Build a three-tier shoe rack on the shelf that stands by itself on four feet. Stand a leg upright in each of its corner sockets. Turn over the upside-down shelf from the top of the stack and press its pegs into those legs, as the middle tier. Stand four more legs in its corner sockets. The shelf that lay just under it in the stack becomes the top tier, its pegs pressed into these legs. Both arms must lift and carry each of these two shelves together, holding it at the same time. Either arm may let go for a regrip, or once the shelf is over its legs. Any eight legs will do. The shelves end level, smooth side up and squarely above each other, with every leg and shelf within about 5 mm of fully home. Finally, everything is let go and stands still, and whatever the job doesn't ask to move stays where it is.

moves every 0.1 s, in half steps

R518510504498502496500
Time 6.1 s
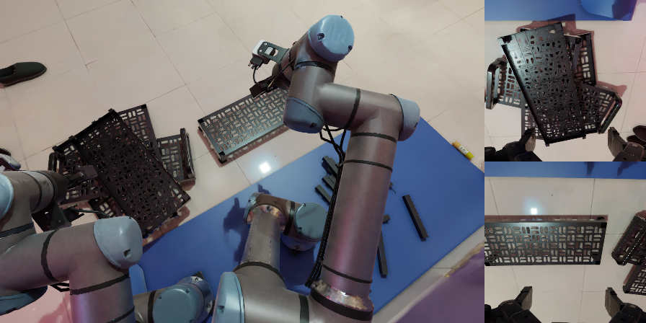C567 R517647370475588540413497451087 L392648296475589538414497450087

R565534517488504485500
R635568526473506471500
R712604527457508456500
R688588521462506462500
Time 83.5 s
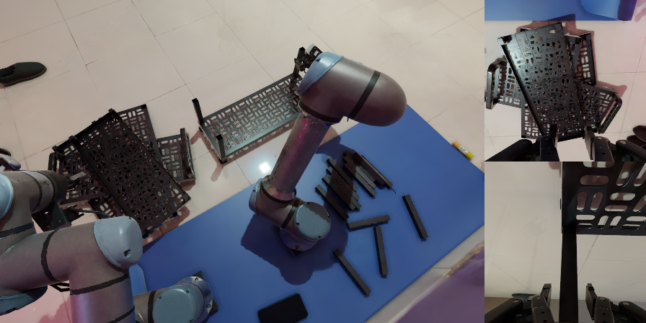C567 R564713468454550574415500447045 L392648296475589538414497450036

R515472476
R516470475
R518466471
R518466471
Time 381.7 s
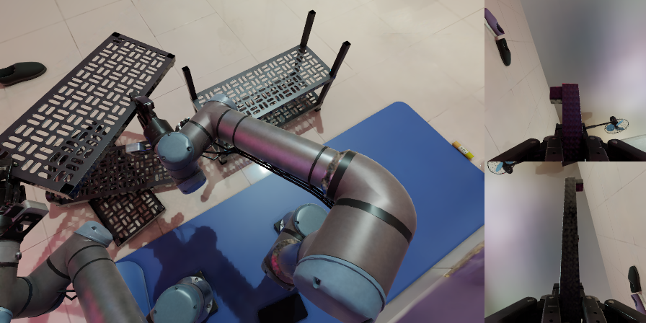C567 R419646363441491580471595489022 L369626302476506597523404512022

R540472523501508498490 L518484535501508498490
R540474523502508497490 L518486535501508498490
R542476524502508497490 L520488536502508497490
R542476524502508497490 L520490536502508497490
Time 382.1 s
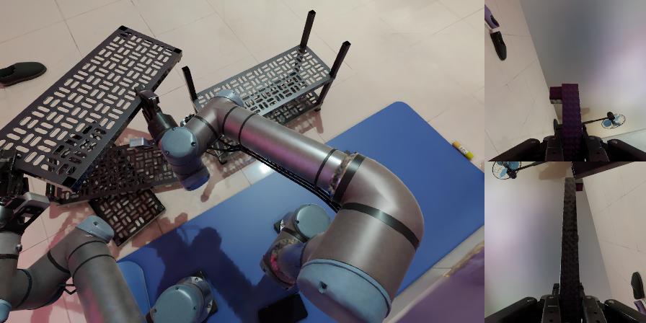C567 R424643366443491582471595490022 L372624307480505598523403510022

R542478524502508497490 L520490536500506496490
R542478524502508497490 L520490536500506496490
R542478524502508497490 L522490537500506496490
R542478524502508497490 L520488536500506496490
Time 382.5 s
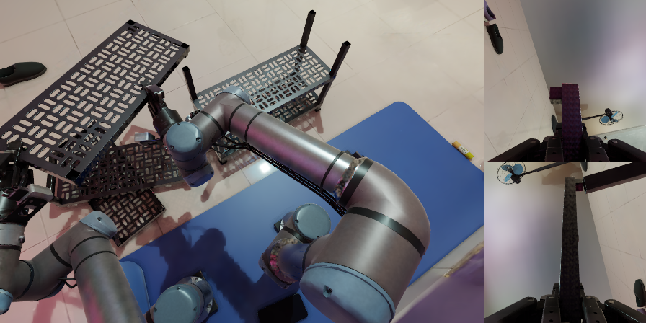C567 R429640369446491584472596492022 L375623311482505598522403509022

R542478524502508497490 L522490537502508497490
R542480524502508497490 L523490535502508497490
R542482524502508497490 L524492536502508497490
R543482525502508497490 L524494536501506498490
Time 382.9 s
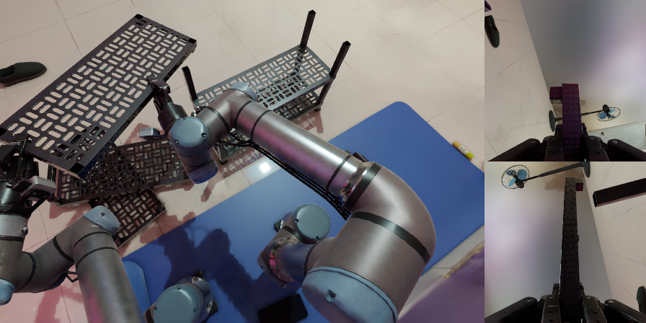C567 R434638371448491585473596493022 L378622315486505599521402508022

R543482525502508497490 L524494536501506498490
R545484523502508497490 L524494536499506497490
R545484523502508497490 L524496536500506496490
R545484523500508496490 L524496536500506496490
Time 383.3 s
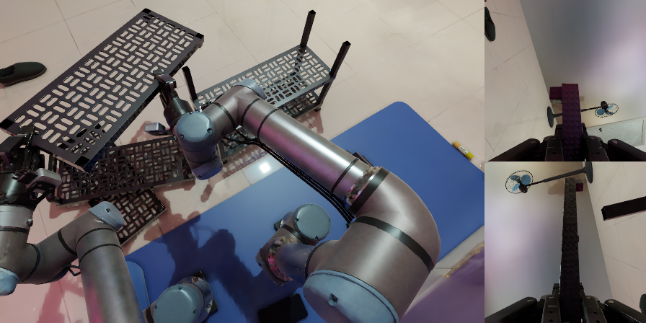C567 R439636374451491587474596495022 L381621319489504599520402506022

R545486523500508496490 L524498536500506496490
R545488523500508496490 L526498538500506496490
R545486523502508497490 L526498538500506496490
R546486524502508497490 L526498538502506497490
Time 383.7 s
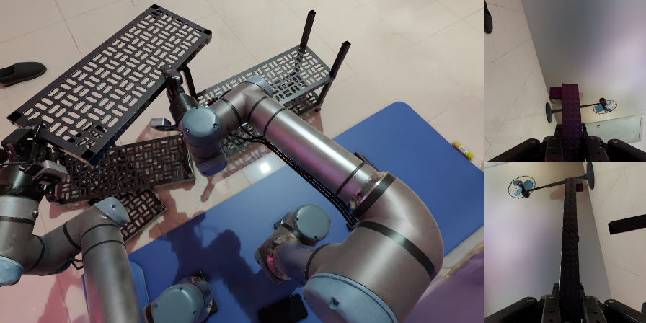C567 R443635377453492588475597496022 L384620323491504600519402506022

R547488523502506497490 L526500538502508497490
R547488523502506497490 L528502539502508497490
R547490523500506496490 L529500537500508496490
R547490523500508496490 L527500536500506496490
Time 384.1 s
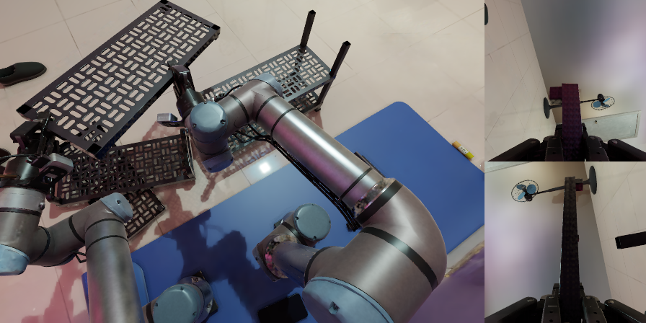C567 R449633380456492589477597497022 L388620328495503600517402504022

R547490523500508496490 L529502537500506496490
R547492523500508496490 L529502537500506496490
R547492523500508496490 L529504537500506496490
R547494523500508496490 L530504535500506496490
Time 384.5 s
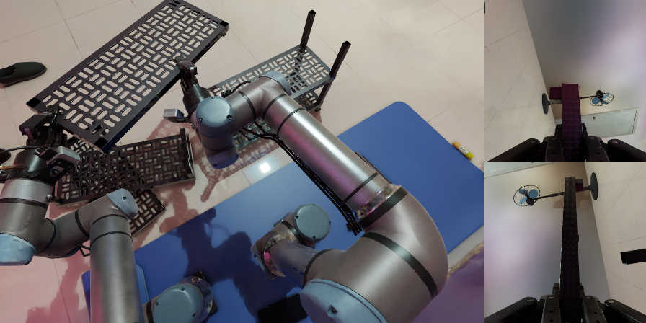C567 R455632382458492591478598498022 L392620333498503600515401503022

R548494521502508497490 L530504535500506496490
R548494521502508497490 L530504535499506497490
R548494521502508497490 L530504535501506498490
R548494521500508496490 L529504537501506498490
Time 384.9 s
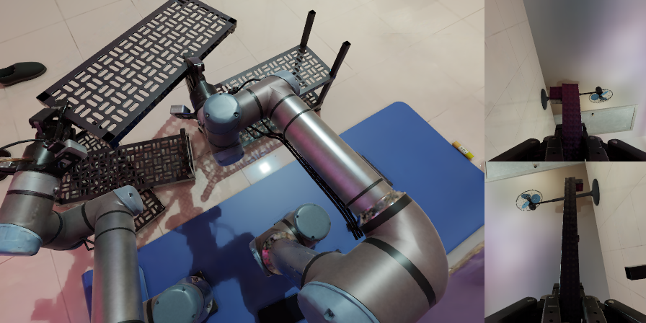C567 R460631385461492592480598500022 L396620337501503600514401503022

R548494521500506496490 L530506535502506497490
R548496521500506496490 L532506536500506496490
R548496521500506496490 L532508536500506496490
R548498521500508496490 L532508536500506496490
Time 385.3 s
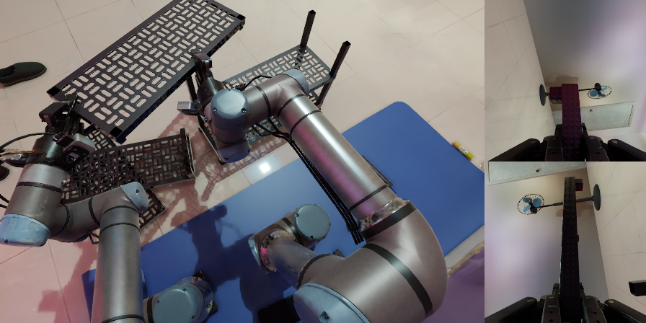C567 R465630387463492592481598500022 L399621340503502600513401502022

R549498519500508496490 L532508536500506496490
R549498519500508496490 L532508536500506496490
R549498519500508496490 L533508535500506496490
R549498519500508496490 L533508535500506496490
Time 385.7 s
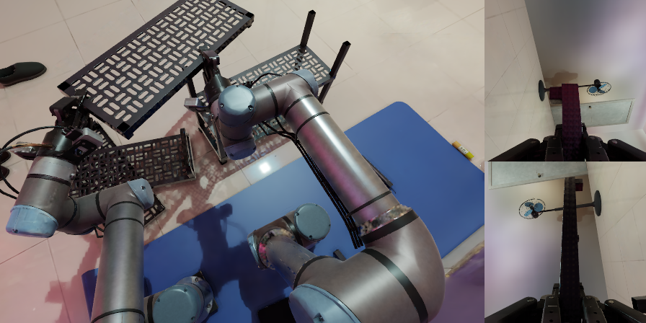C567 R470630389465493594483598501022 L403622345506502600511401501022

R549498519500508496490 L533508535500506496490
R549500519500508496490 L533510535500506496490
R549500519500508496490 L533510535499506497490
R550502517499508497490 L533510535499506497490
